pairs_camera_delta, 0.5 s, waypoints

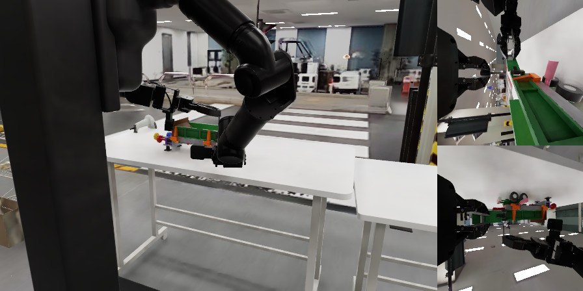R 41 -27 1198, 3 -28 96, 3 -96 -28, 22. L -6 -132 1250, 96 28 -5, 13 -27 95, 15. Camera 412, 0 -96 -27

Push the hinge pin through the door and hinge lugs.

R: position x=+0 y=+0 z=+0 rotation rx=+0.0 ry=-0.1 rz=+0.0 grip=-22 | L: position x=-2 y=+7 z=+0 rotation rx=+0.0 ry=-0.1 rz=+0.5 grip=-15
